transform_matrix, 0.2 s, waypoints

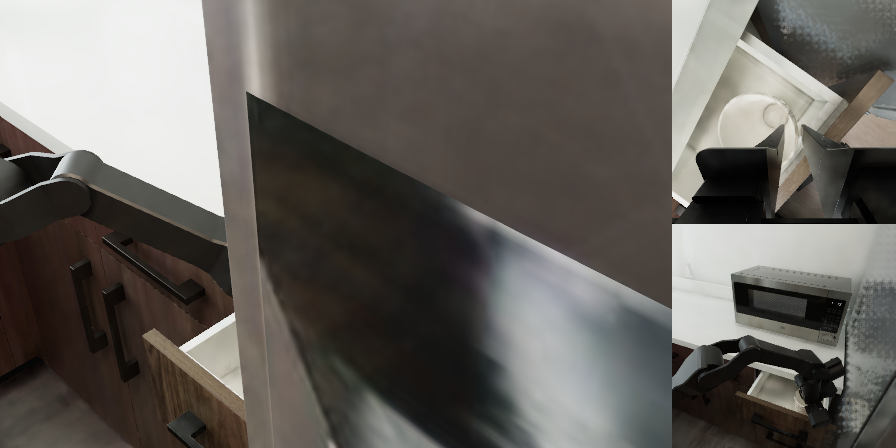R 430 -318 -32, 23 -7 -97, -71 -69 -12, 19. Camera 80 -799 673, 48 65 -58, 81 -59 0
matrix: 0.663 -0.713 0.226 0.430 -0.719 -0.691 -0.070 -0.318 0.207 -0.116 -0.972 -0.032; gripper: 0.019

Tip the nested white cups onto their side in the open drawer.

matrix: 0.662 -0.714 0.227 0.431 -0.720 -0.690 -0.074 -0.317 0.210 -0.114 -0.971 -0.031; gripper: 0.018
